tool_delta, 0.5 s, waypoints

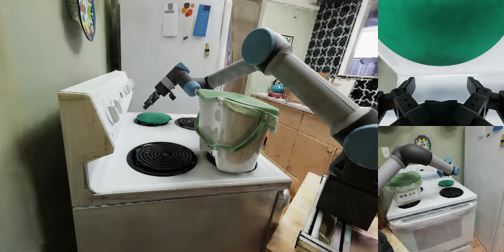R -217 235 981, -66 74 -11, 16 0 -99, 85. Camera 321, 3 32 95, 100 -10 0

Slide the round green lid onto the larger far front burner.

R500500523500500500501
